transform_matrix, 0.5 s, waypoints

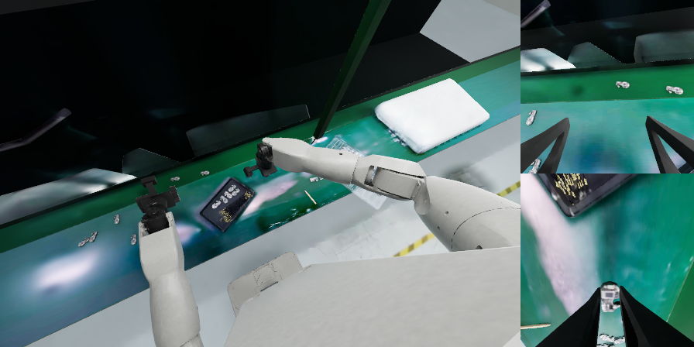R 544 -183 70, 0 -1 -100, 100 0 0, 22. L 600 273 170, 80 7 -60, -1 -99 -14, 89. Base. Head -25 62. Camera 183 33 875, 41 -21 -89, -43 -90 2
right matrix: 0.003 1.000 0.000 0.544 1.000 -0.003 -0.005 -0.183 -0.005 0.000 -1.000 0.070; gripper: 0.022
left matrix: 0.606 -0.013 0.795 0.600 -0.116 -0.991 0.072 0.273 0.787 -0.136 -0.602 0.170; gripper: 0.089
base: 0.000 0.000 0.000
head: -0.437 1.076

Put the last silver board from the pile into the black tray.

right matrix: 0.017 1.000 0.018 0.542 1.000 -0.017 0.000 -0.057 0.001 0.018 -1.000 0.068; gripper: 0.017
left matrix: 0.606 -0.013 0.796 0.600 -0.116 -0.991 0.072 0.273 0.787 -0.136 -0.602 0.170
head: -0.437 1.073
